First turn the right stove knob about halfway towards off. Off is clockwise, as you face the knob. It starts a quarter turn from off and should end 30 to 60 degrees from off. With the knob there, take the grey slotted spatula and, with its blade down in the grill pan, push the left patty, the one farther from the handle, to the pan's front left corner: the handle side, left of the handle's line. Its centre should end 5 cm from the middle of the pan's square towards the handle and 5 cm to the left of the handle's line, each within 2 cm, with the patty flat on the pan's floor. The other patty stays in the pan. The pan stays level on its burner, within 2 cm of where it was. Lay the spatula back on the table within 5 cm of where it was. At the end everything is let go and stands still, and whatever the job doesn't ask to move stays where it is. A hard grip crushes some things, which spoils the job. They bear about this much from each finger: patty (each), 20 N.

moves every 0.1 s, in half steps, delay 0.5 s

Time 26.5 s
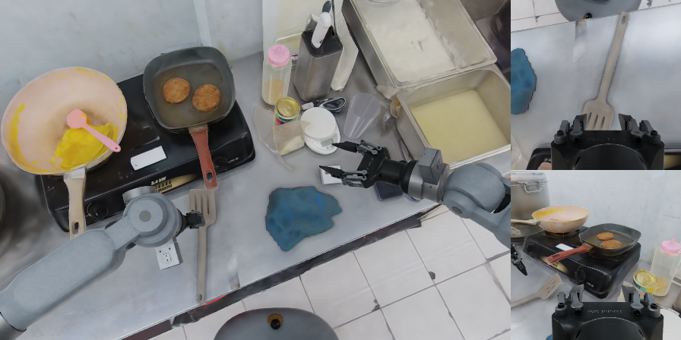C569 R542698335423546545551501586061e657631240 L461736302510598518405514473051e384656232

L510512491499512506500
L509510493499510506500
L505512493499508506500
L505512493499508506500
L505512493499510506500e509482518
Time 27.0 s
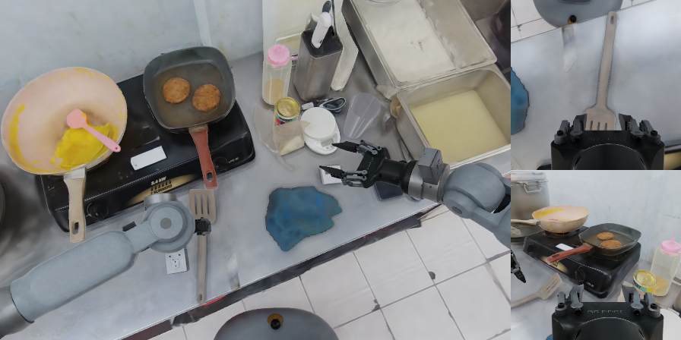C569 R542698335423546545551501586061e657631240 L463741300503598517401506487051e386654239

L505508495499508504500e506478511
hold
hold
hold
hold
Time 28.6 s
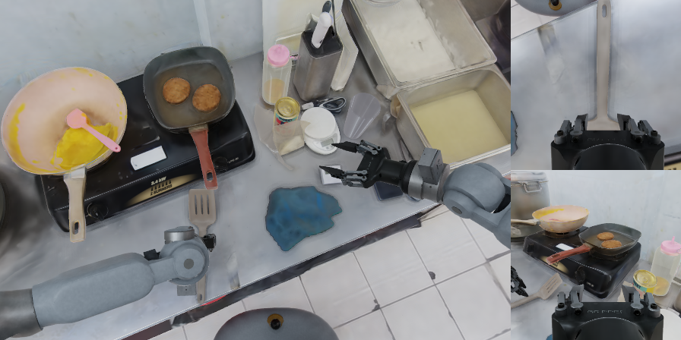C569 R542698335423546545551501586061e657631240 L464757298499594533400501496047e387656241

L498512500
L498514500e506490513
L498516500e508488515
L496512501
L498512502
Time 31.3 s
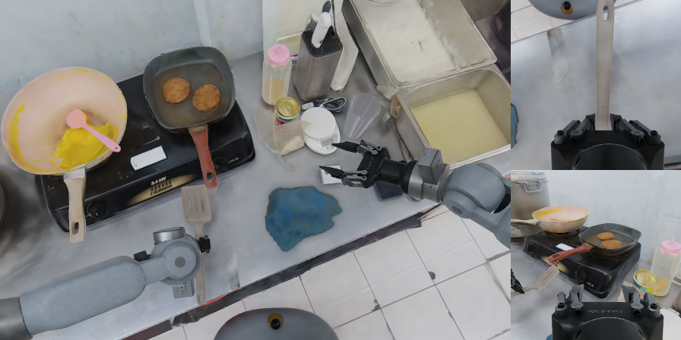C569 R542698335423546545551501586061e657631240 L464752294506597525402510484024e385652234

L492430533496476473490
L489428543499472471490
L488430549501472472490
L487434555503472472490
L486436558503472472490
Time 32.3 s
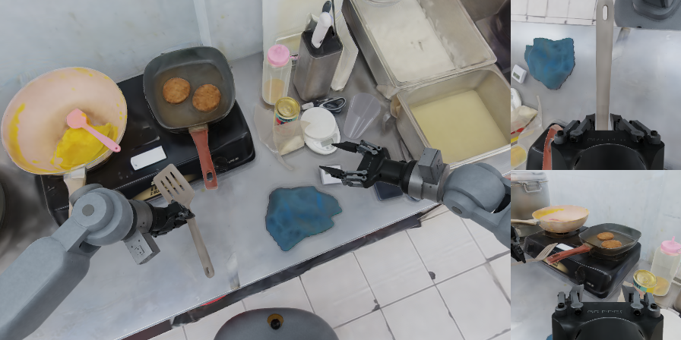C569 R542698335423546545551501586061e657631240 L461723306539589524430546445024e381657215

L495446568507474471490
L494448570507474471490
L498450569505474470490
L500452569505474472490
L502452569507476473490
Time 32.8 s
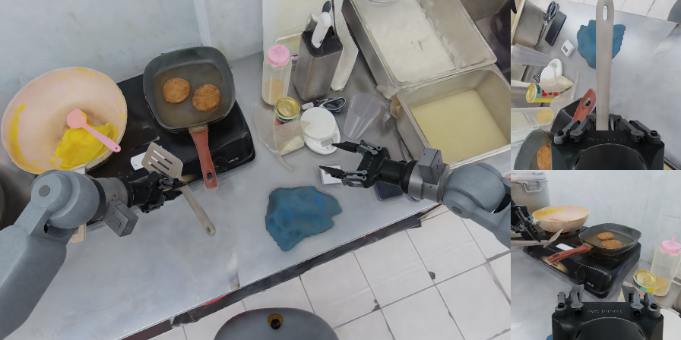C569 R542698335423546545551501586061e657631240 L460710322553576538460562433024e381658213

L502452569507476471490
L500456569505476470490
L499460567505476472490
L497460564504476474490
L499474540503486484490
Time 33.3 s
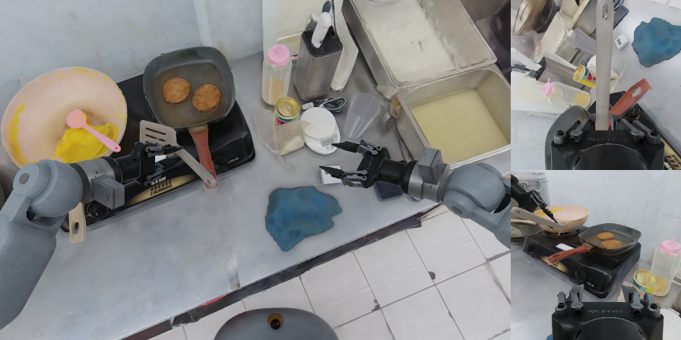C569 R542698335423546545551501586061e657631240 L460697340560558555494572431024e381657215

L499476542503486482490
L496468558504478476490
L497478542503484484490
L499478542503484484490
L494470558504478476490
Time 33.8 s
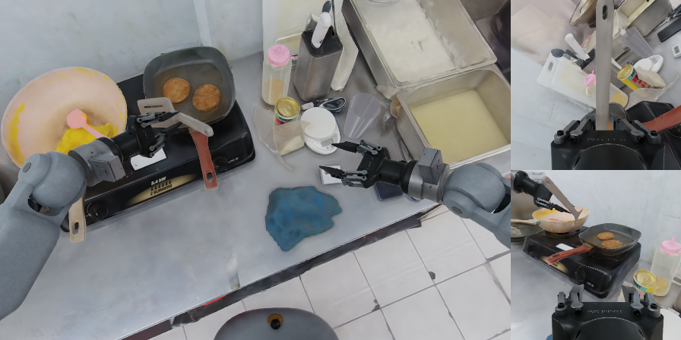C569 R542698335423546545551501586061e657631240 L459688355560542568524572435024e382655219

L500480538503486484490
L493484539501484484490
L488474559502478476490
L489474567503474472490
L487478567503474472490
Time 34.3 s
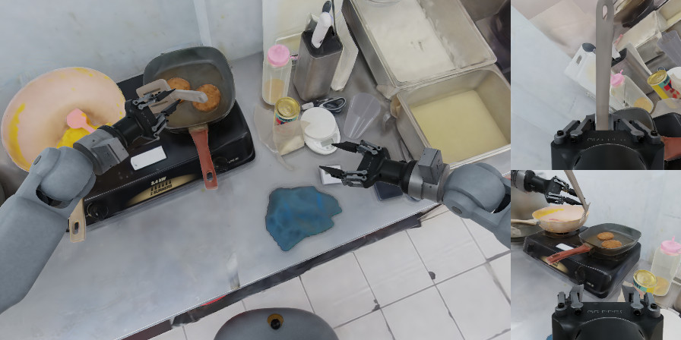C569 R542698335423546545551501586061e657631240 L458681368553529580548567444024e382653224

L487484565500474474490
L485482564500474474490
L485484562500474474490
L485488562500474474490
L486492560500474474490
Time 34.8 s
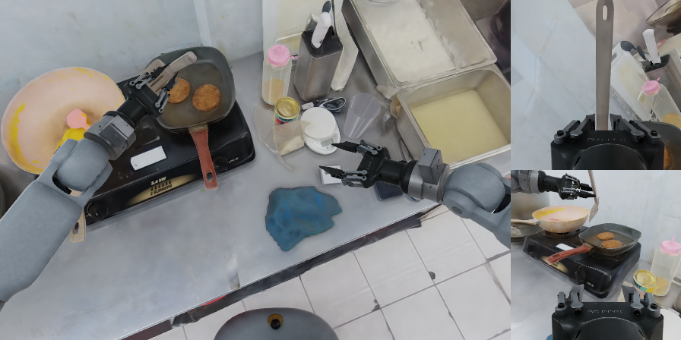C569 R542698335423546545551501586061e657631240 L455678382541518589571555456024e385651233

L486494558501472472490
L486498557500472474490
L489500553500474476490
L492498533501484484490
L495498528500486486490
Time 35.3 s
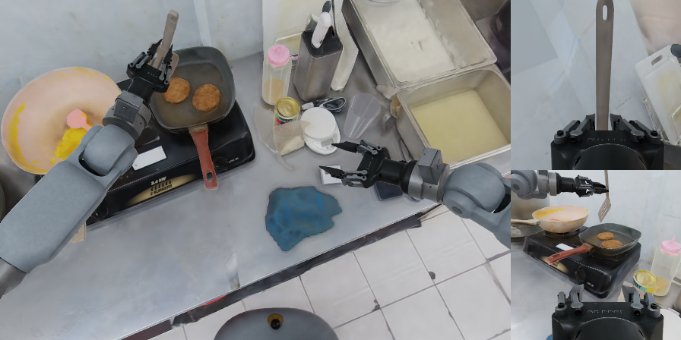C569 R542698335423546545551501586061e657631240 L450676398521511597591534476024e389651246

L491500531499482484490
L501500531501484484490
L499496518502492490490
L496498513499492492490
L495496515499490492490e515488519
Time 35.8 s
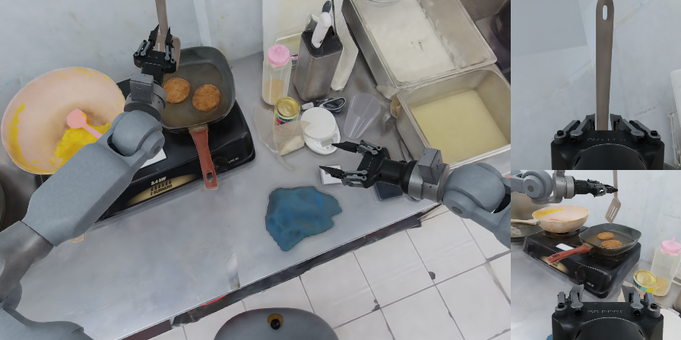C569 R542698335423546545551501586061e657631240 L446678409502510599599516496024e396653258

L505496517501492492490e519488521
L502496514501494494490
L498496512501494494490
L498496512501492492490
L502496512501492492490
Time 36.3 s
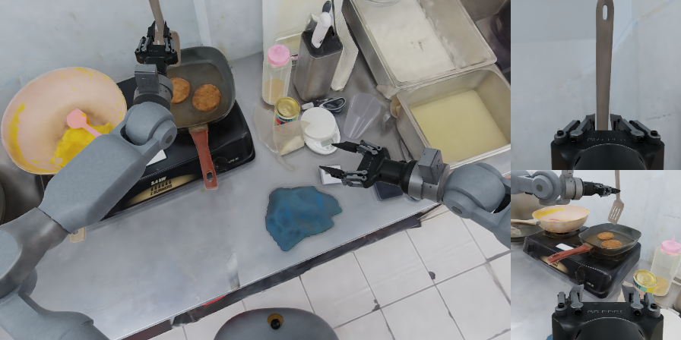C569 R542698335423546545551501586061e657631240 L445679414493511599600506507024e400654263

L505494509501496494490
L503494505e505488505
L502492502e502486502
L506492501
L506490501
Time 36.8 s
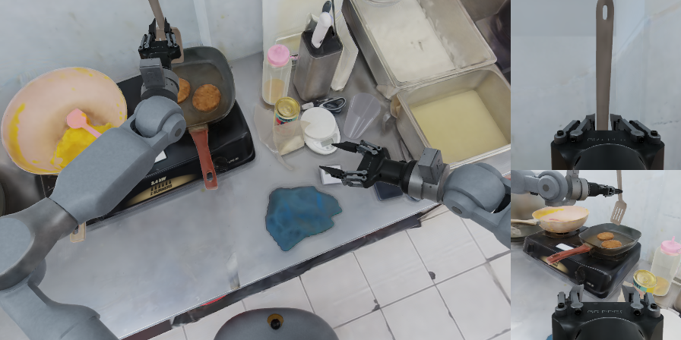C569 R542698335423546545551501586061e657631240 L444680417487512598599500513024e403653267

L506492501
L506494501
L504496501
hold
hold
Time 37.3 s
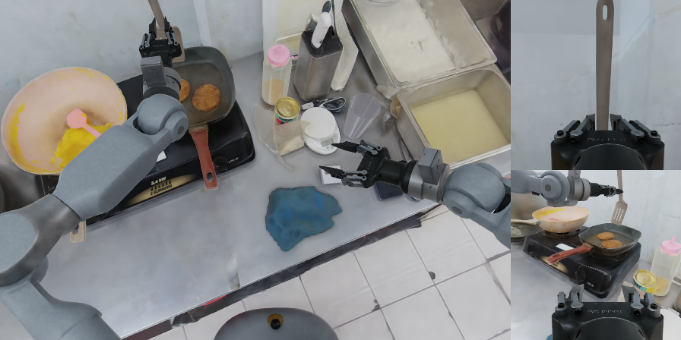C569 R542698335423546545551501586061e657631240 L444680418486512598599499514024e404652268

hold
hold
L493526495500498502490
L488552488
L490562490
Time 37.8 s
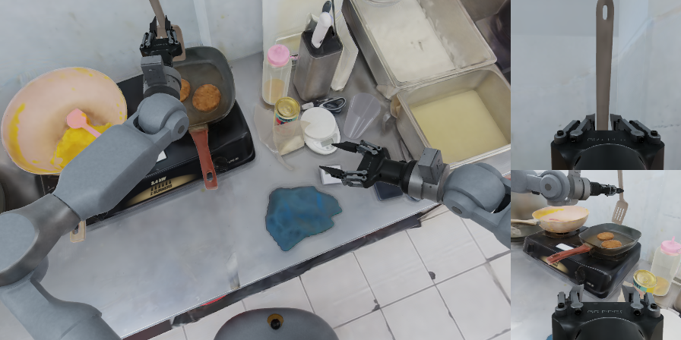C569 R542698335423546545551501586061e657631240 L444680418486512598599499514024e404652269

L491550494498498502490
L494534499
L496536499e509494510
L500524490e504486503
L501508482
L503498470
L500502464
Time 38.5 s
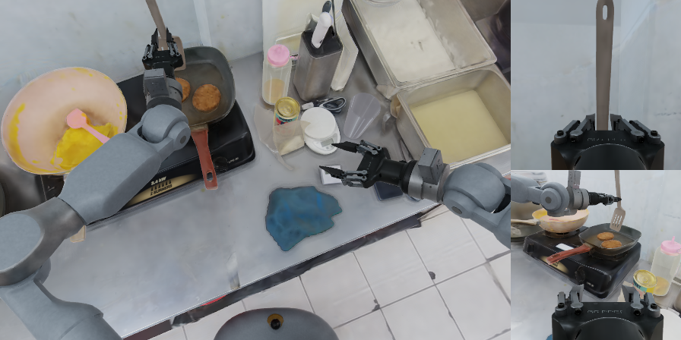C569 R542698335423546545551501586061e657631240 L443690416485512598599499515024e404654269

L503502460
L507502461
L507502461e487486484
L507502461e489486484
L506502463
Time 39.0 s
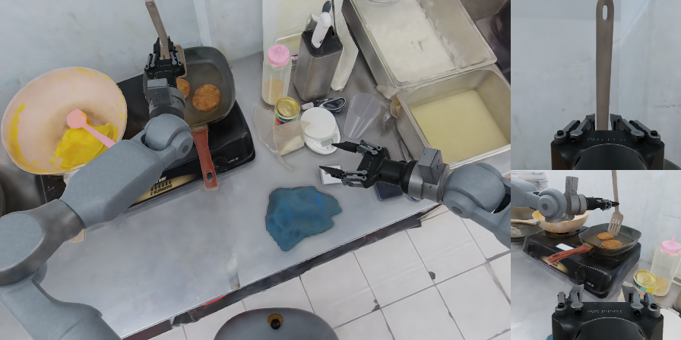C569 R542698335423546545551501586061e657631240 L443693411485512598599500515024e403653267

L503502468
L502502474
L501500484
L500502488
L498500488
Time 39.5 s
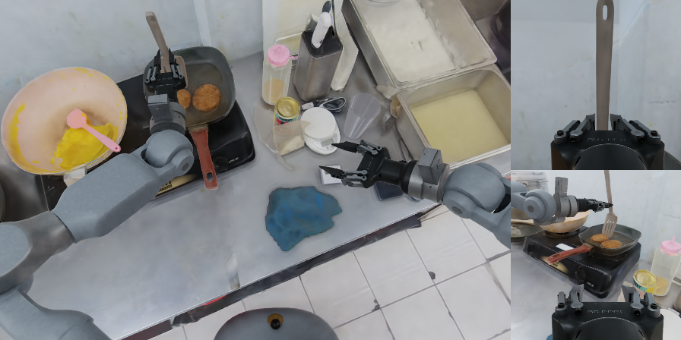C569 R542698335423546545551501586061e657631240 L445693402485512598599500515024e400651263

L496502485
L498500486
L498500486
L498500486
L497502491
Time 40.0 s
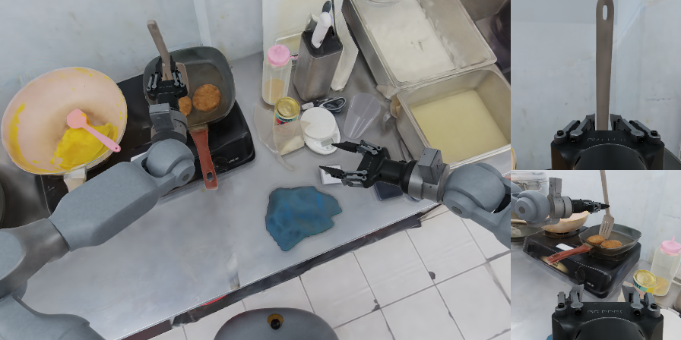C569 R542698335423546545551501586061e657631240 L446693398485512598599500515024e398651261

L497502495
L496500499
L496500499
L496500499
L496500499
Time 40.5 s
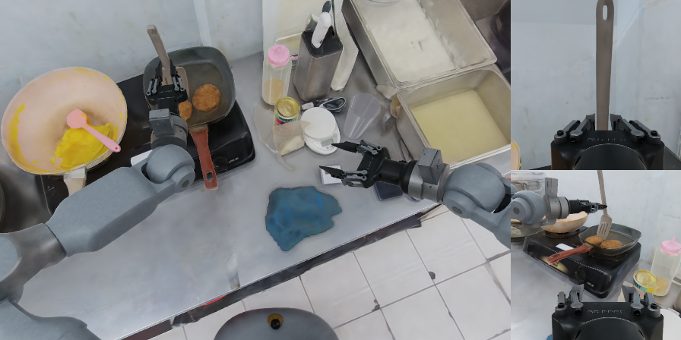C569 R542698335423546545551501586061e657631240 L447693395485512598599500515024e397651259

L496500499
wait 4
L499492506
L498482512
L497450518
L499422518
L510422502502514511490
L517444485500526522490
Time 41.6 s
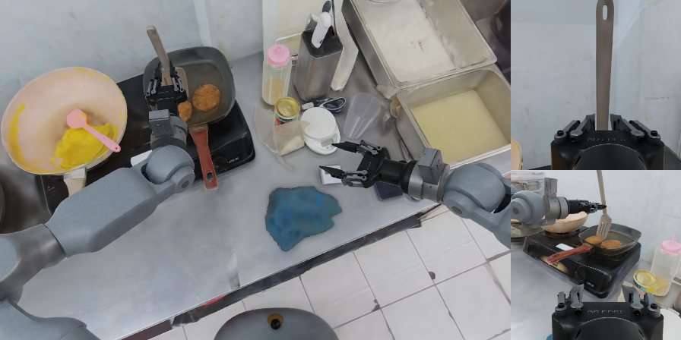C569 R542698335423546545551501586061e657631240 L446693395485512598599500515024e396650259

L515474470498528526490
L524482468498528524490
L524490464498528526490
L523492461498530526490
L523496457498530526490
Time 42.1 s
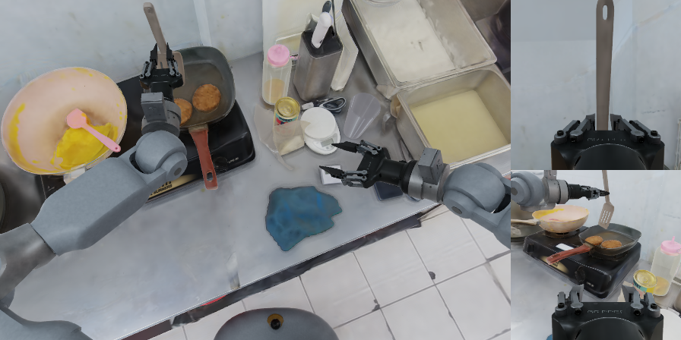C569 R542698335423546545551501586061e657631240 L447678396493511599599508506024e394647254

L524498455498528526490
L528502454496528526490
L526502454496528526490
L522506453496526526490
L521510451496526526490
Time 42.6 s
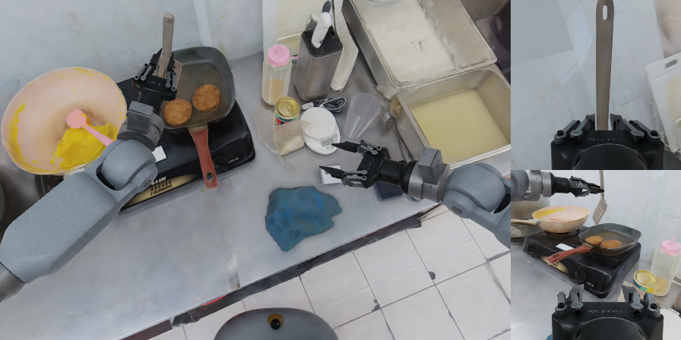C569 R542698335423546545551501586061e657631240 L452675387516514598592532480024e388646241

L521516449496526526490
L519520448496526526490
L519526448494526525490
L517528448492526525490
L513534447492526525490
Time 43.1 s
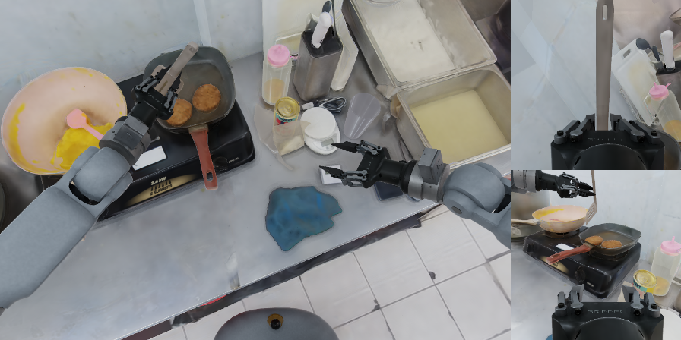C569 R542698335423546545551501586061e657631240 L459677374536524590574552457024e384647230

L511536447492526525490
L509540445492526525490
L507540444491526527490
L503546444489526527490
L503544444489526527490
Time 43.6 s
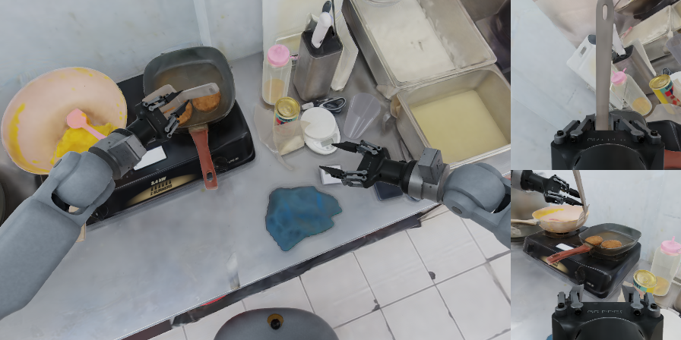C569 R542698335423546545551501586061e657631240 L463684361549540578547564439024e383649223

L502526466493514515490
L502526466495514515490
L498540451492522523490
L500528465493516515490
L497526467493514517490
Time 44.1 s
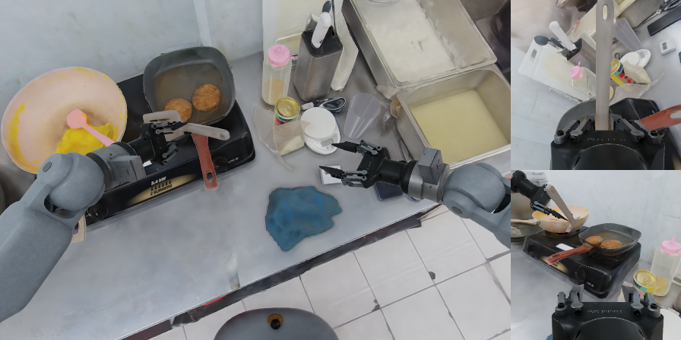C569 R542698335423546545551501586061e657631240 L463696346553559561514565425024e382650221

L496540451492522525490
L502526464493516515490
L502526464493516517490
L498536451492522525490
L502542441491528529490
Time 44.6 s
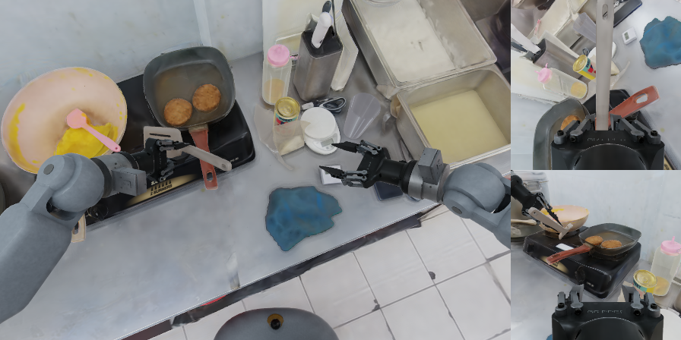C569 R542698335423546545551501586061e657631240 L462704338550570551494561421024e382650220

L502542441491528527490
L504540442491528527490
L504540440491530527490
L510540441493532527490
L512540443495530528490
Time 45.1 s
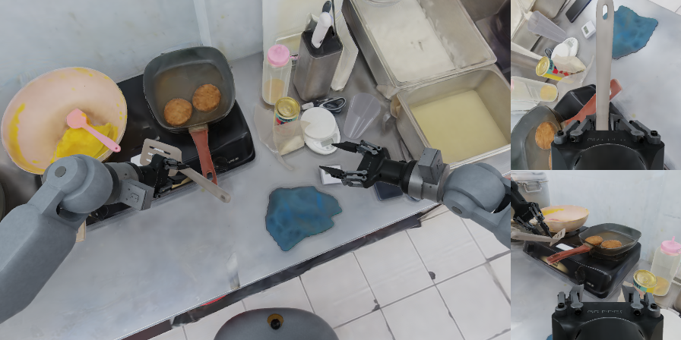C569 R542698335423546545551501586061e657631240 L461713326542583537467552421024e382648222

L516544444496532526490e507490528
L518546442496534524490e507492530
L515548448498532524490
L514552452500532524490
L512558455502534525490
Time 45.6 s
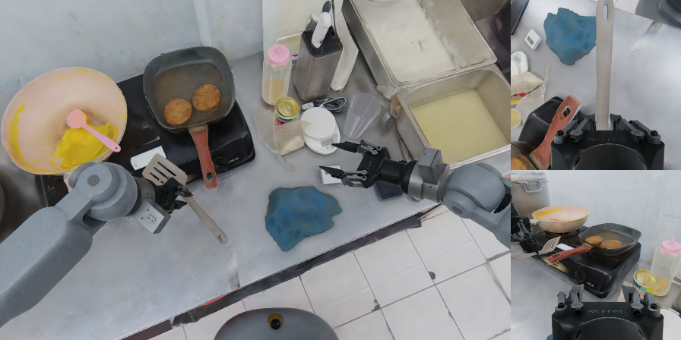C569 R542698335423546545551501586061e657631240 L461722313530592524440537429024e384645226

L511560459504534523490
L508560467507532519490
L505558472507532517490
L503552482509528516490
L502548486510526514490
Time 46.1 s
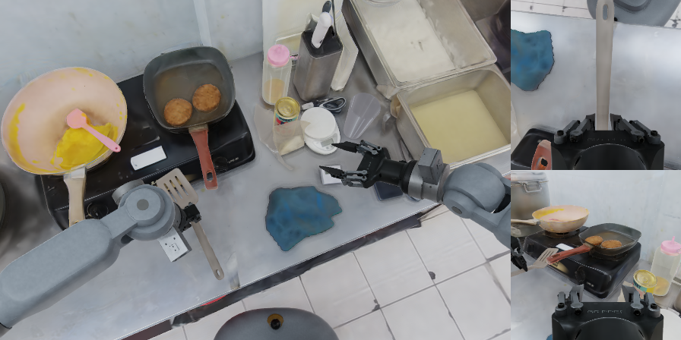C569 R542698335423546545551501586061e657631240 L464735301512598518414519452024e386642234

L500546490510524512490
L499546492510524512490
L499548492509520510490
L501546492505514507490
L499538492503508505490
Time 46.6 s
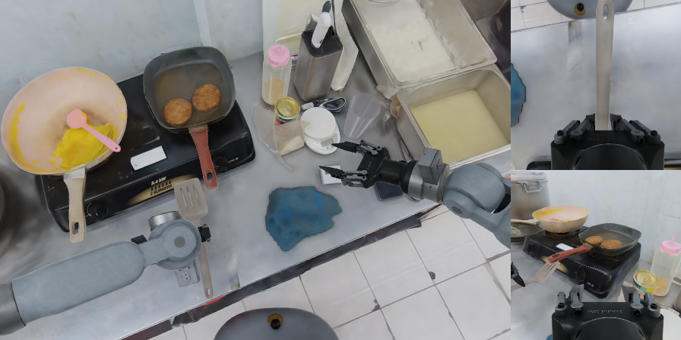C569 R542698335423546545551501586061e657631240 L464748298502596526403508478024e389641242

L499524496502506502490
L499522496
L500520500
L498518500
L498516500
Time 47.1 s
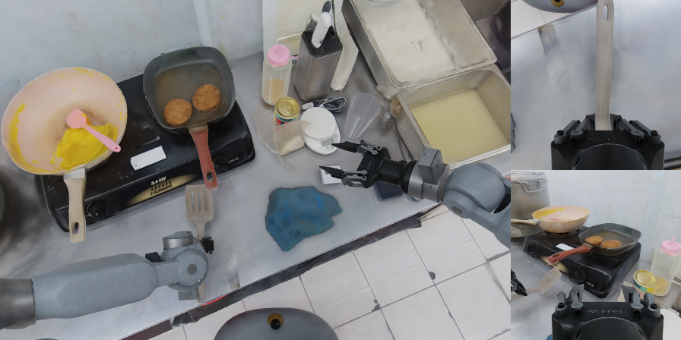C569 R542698335423546545551501586061e657631240 L464758298499594534400502494024e391643247

L500516500
L500514500
L498514500
L498512500
L500506500
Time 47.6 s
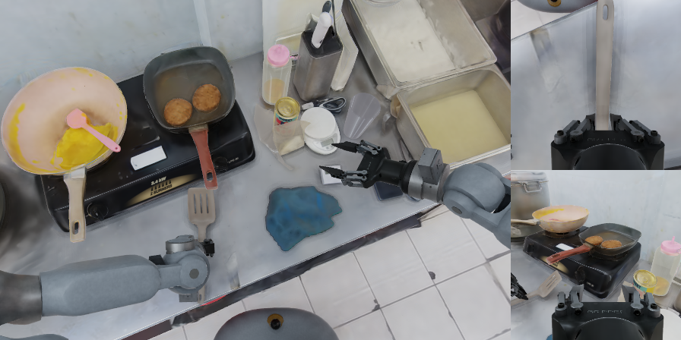C569 R542698335423546545551501586061e657631240 L464763297500594534400501495024e392644250

hold
hold
hold
L500502500500500500518
L500502500500500500518
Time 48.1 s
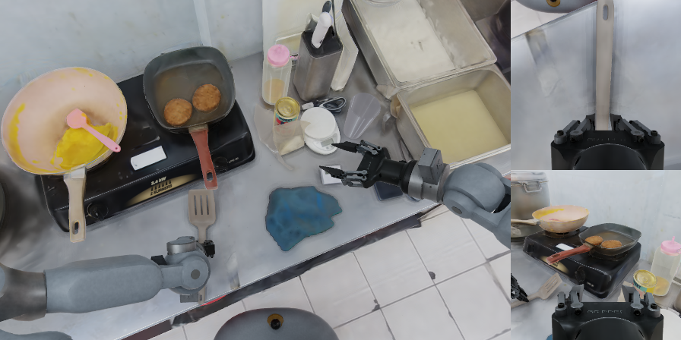C569 R542698335423546545551501586061e657631240 L464765297500594534400501495024e392645251

L500500500500500500516
L500500500500500500505
hold
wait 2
L500480500500500500531
L500460500500500500531
